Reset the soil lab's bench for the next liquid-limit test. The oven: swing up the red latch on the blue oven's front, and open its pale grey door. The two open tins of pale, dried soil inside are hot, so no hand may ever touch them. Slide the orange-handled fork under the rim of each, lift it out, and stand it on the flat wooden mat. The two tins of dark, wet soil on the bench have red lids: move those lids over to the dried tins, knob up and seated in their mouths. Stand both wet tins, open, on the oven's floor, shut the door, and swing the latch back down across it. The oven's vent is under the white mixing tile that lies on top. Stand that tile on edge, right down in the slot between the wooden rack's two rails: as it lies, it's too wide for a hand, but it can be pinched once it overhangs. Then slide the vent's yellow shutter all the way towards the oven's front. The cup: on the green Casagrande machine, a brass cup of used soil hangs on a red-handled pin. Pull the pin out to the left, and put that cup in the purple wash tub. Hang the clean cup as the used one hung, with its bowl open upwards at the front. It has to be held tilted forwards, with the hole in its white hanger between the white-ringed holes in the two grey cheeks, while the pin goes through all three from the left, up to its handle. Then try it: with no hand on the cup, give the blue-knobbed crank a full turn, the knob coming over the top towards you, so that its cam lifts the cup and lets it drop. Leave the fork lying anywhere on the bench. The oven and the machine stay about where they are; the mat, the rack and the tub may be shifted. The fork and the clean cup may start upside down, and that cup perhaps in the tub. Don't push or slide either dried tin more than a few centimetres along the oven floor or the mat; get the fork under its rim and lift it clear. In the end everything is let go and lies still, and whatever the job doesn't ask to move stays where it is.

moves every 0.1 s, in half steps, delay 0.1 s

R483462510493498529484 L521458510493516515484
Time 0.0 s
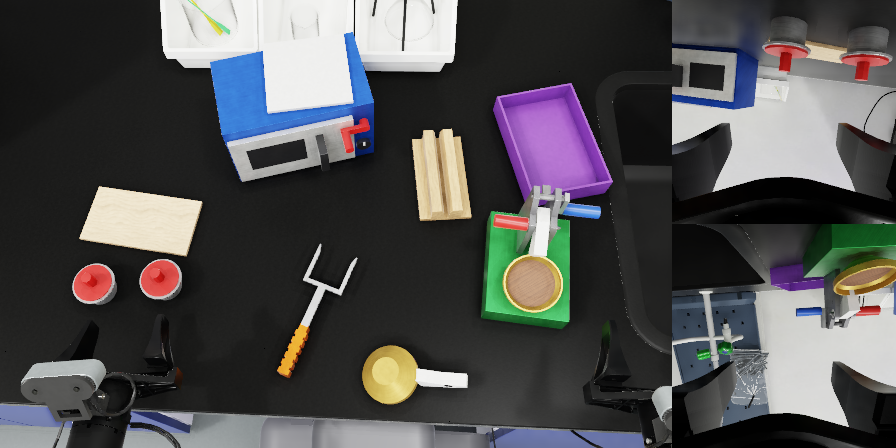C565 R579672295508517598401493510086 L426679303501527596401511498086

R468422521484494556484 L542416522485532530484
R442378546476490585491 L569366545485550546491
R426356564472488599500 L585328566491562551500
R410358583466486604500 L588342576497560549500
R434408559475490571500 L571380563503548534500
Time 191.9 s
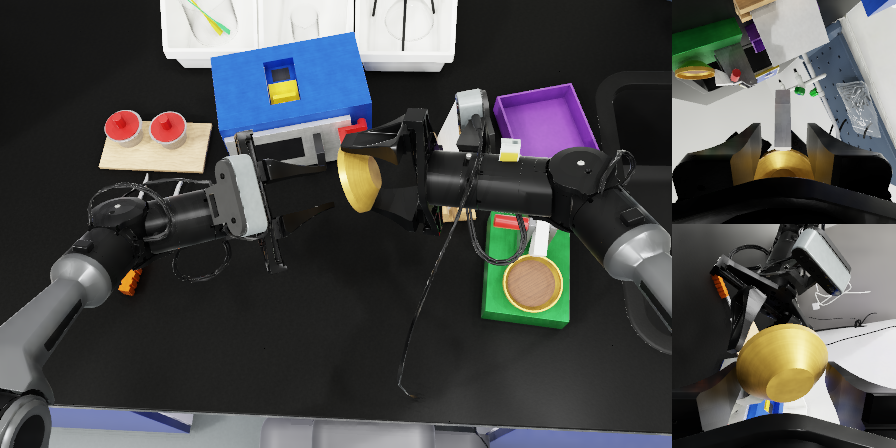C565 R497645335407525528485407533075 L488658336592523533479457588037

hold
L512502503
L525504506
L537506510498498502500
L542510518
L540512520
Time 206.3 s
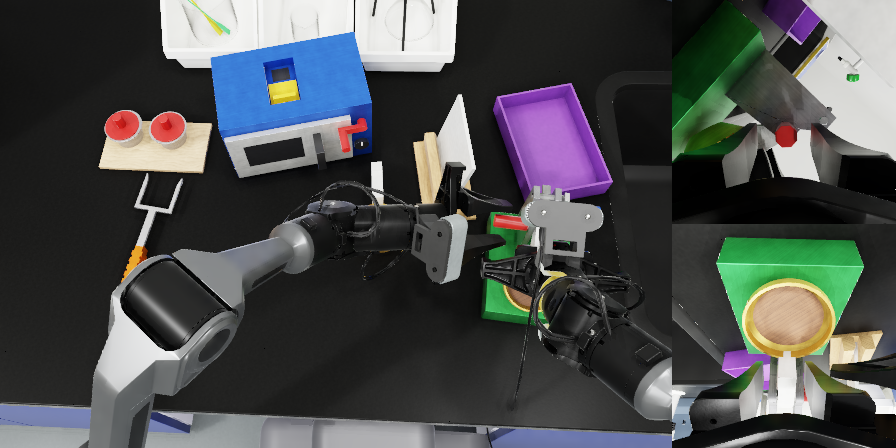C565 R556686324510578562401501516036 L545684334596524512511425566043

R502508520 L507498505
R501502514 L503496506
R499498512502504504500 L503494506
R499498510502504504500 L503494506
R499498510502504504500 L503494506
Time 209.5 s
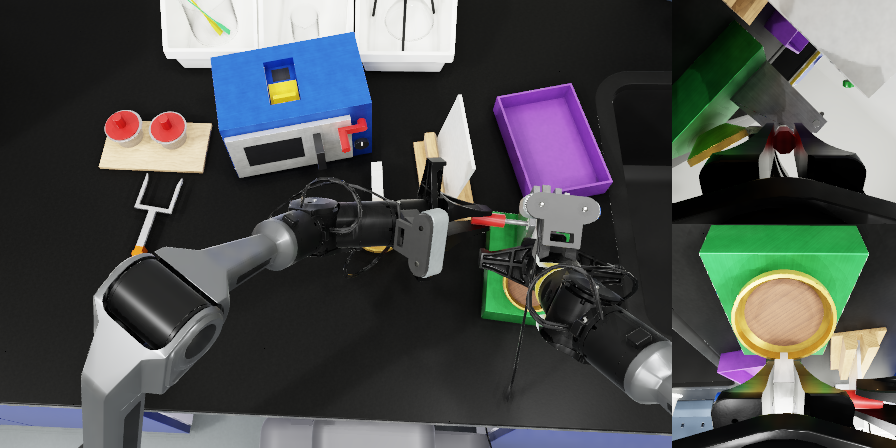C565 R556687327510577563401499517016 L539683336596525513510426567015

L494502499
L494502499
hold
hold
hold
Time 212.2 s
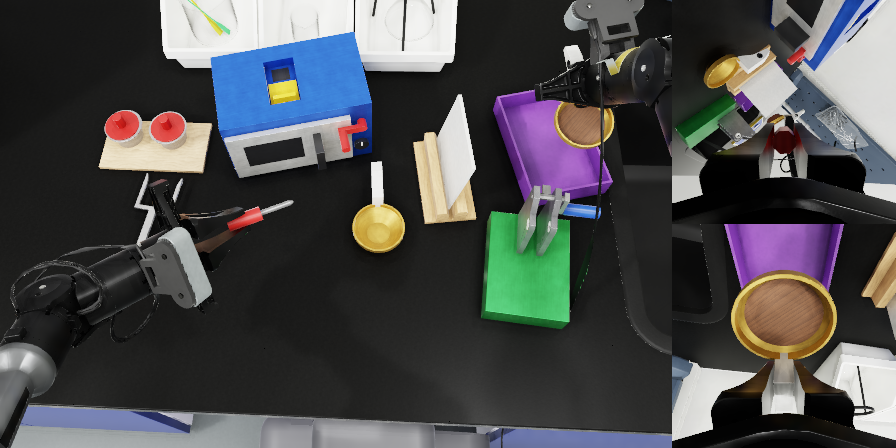C565 R572671378493586551401501486016 L462665330575531558476430567015

R486576522470496499490 L491530515486494497490
R482538516492498503490 L491528515488494497490
R478504516506500503490 L493520511492494499490
R476466517517500506490 L495512509496496498490
R476448519521500506490 L496504504
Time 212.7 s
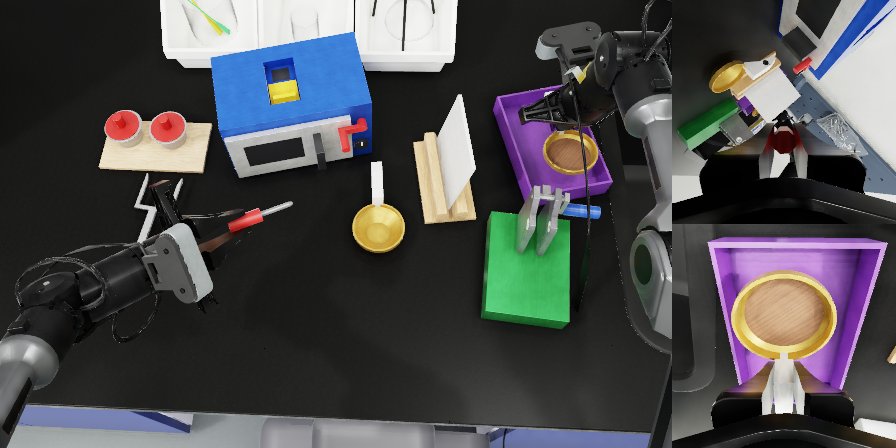C565 R574695379496596527401501484016 L461668331574533558475434571015

R478442518521498508490
R478440516519498508490
R478438516519498506490
R478438516519498506490
R481442514519498506490
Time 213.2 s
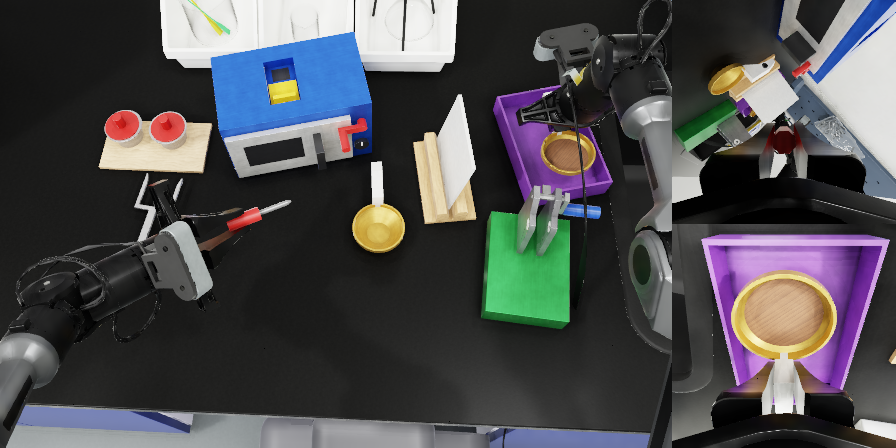C565 R573695379496596529401501484016 L461669331574533559473435571015

R485454512515500505490
R489474507508500503490
R494494503
hold
hold
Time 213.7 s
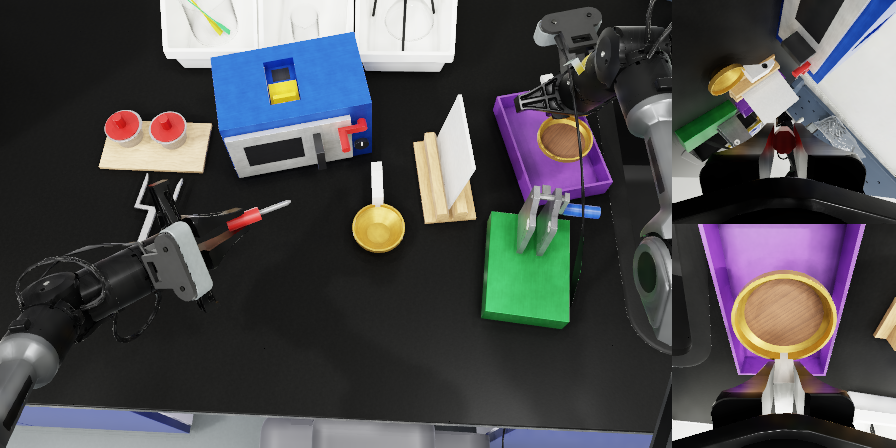C565 R570688381494593535401500484016 L461669331574533559474434571015

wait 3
R502508500
R504516500
R502532500
R502546502
R502552502
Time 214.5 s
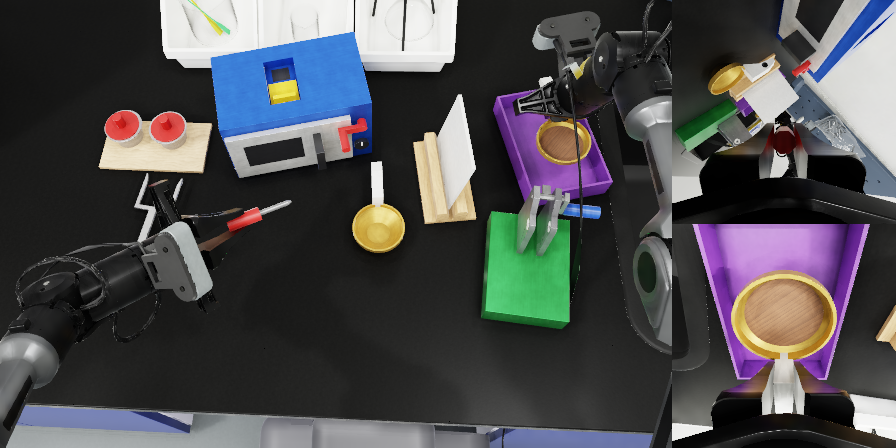C565 R571690381494593536401500484016 L461669331574533558474434571015

R502554502
R502546502
R502536500
R502520500
R502512500
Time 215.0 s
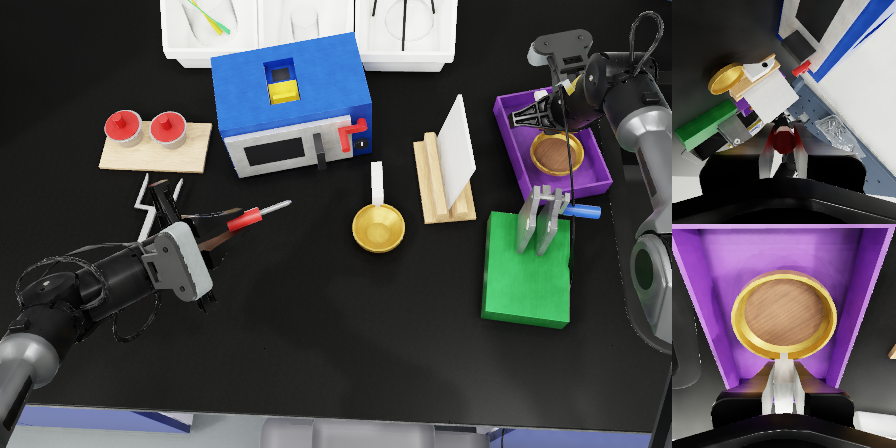C565 R571698381494593536401500485016 L461669331574533558474434571015

R502508500
R502508500
R502508498
R502508498
R502506500
R502506500
hold
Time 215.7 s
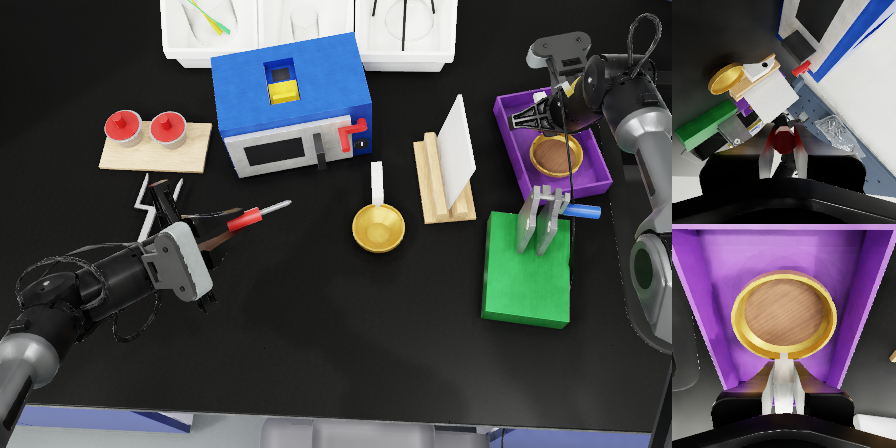C565 R571699381494593536401500484016 L461669331574533558474434571015

hold
hold
hold
R502498500500500500521
R502498500500500500521
R502464496510500501515
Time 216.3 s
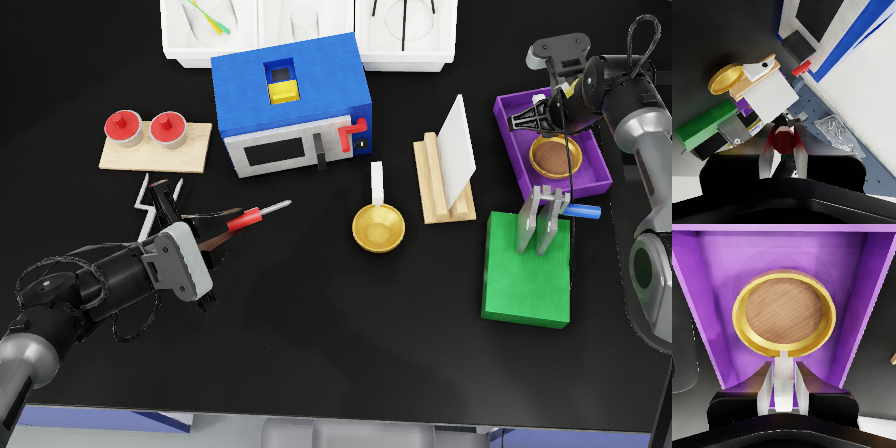C565 R571700381494593535401500484027 L461669331574533558474434571015

R501430490519500504500
R488402481529500505500
R477392474535502507500
R445396457541504506500
R418402446545504508500
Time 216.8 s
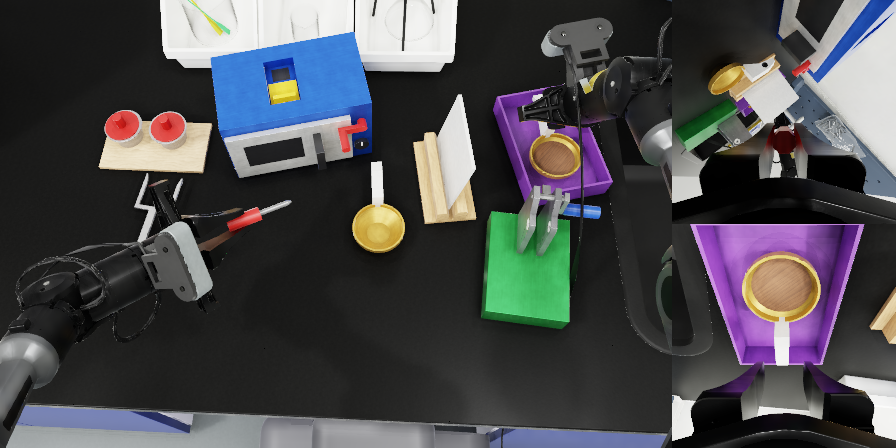C565 R570683378492586550401500485035 L461669331574533558474434571015

R379430440535504507500
R361454440525506506500
R349486439512508503500
R345504439504510500500
R345510439502512498500
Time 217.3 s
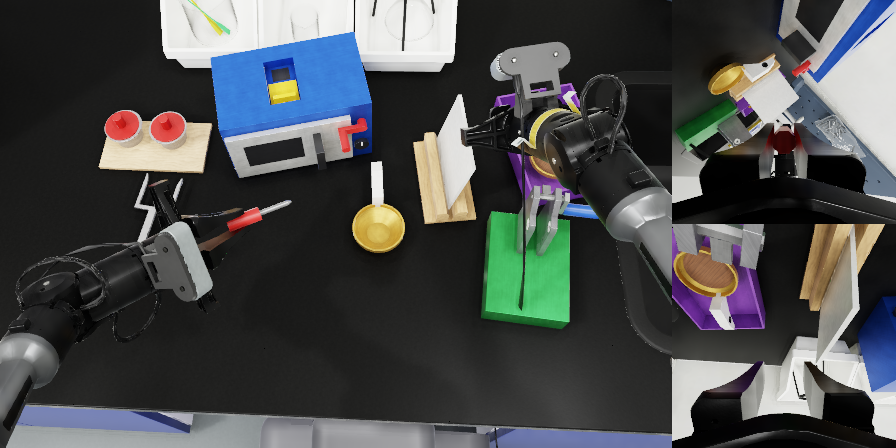C565 R545669364491575566401499488035 L461669331574533558474434571015

R349512437500514496500
R364526447491514495500
R375544460485514493500
R404586486467512491500
R428618503451512491500
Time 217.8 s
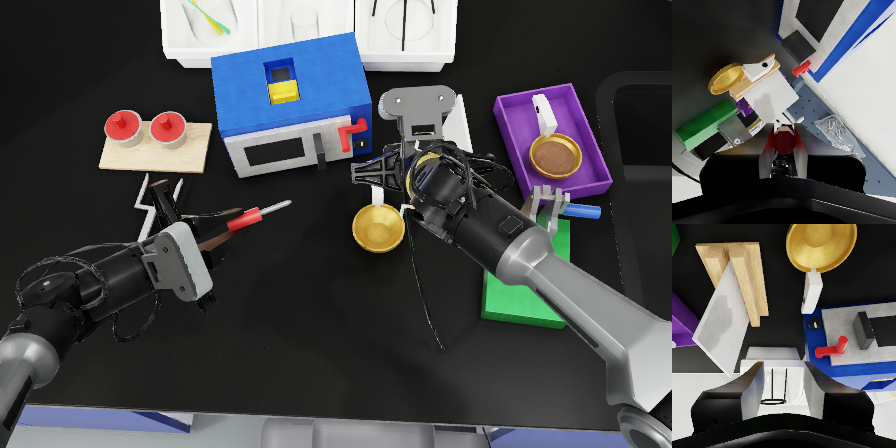C565 R513671353494577563400495496035 L461669331574533558474434571015

R459612510453510491500
R476594504461504490500
R498556502479502490500
R508530503491500491500
R514516503497500490500
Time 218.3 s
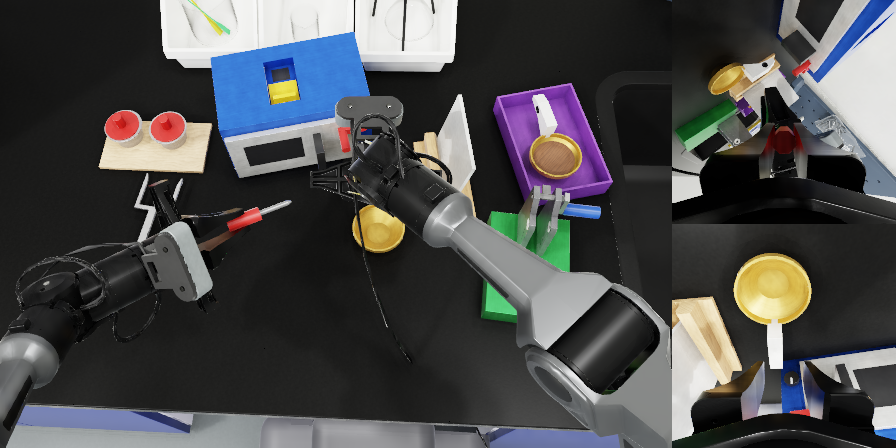C565 R503687353496590543400495502035 L461669331574533558474434571015

R516512502497500490500
R516512502497500490500
R516514502497502488500
R514512501499500490500
R510508501499500492500
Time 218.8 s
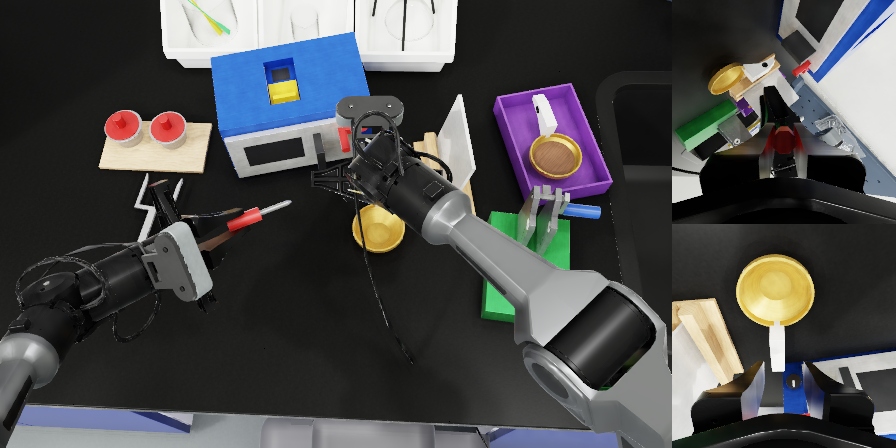C565 R504688353498591541400496502035 L461669331574533558474434571015

R506502501
R504502500
hold
hold
hold
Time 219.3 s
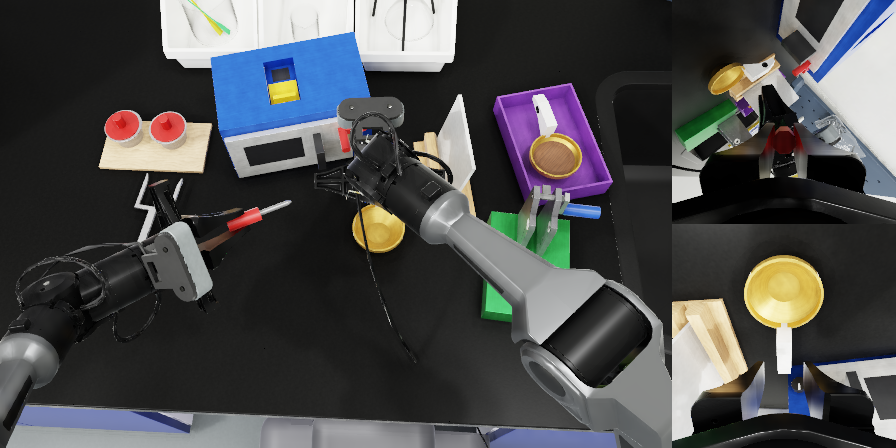C565 R505689354500591541400499502035 L461669331574533558474434571015

hold
R498508500
R498514500
R498534502496500500500
R496550504494500503500
R496560504492500503500
R496560504492500503500
R498546504494500503500
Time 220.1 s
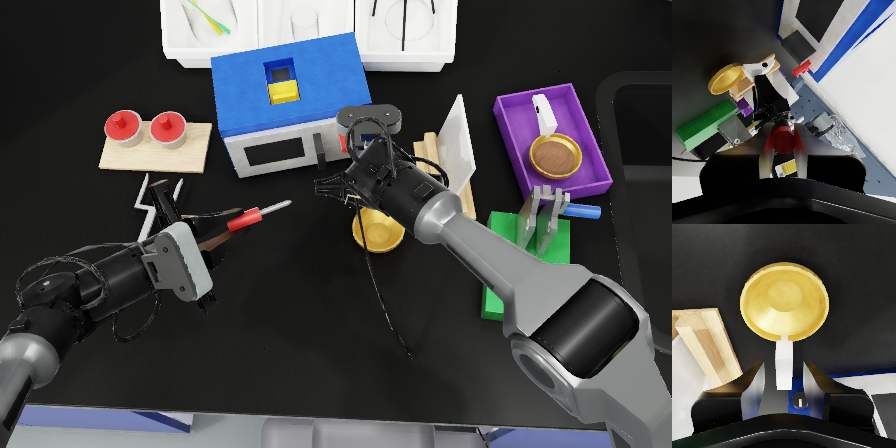C565 R505695354501592539400500502035 L461669331574533558474434571015

R498532502
R498518500
R498510500
R498506500
R498506500
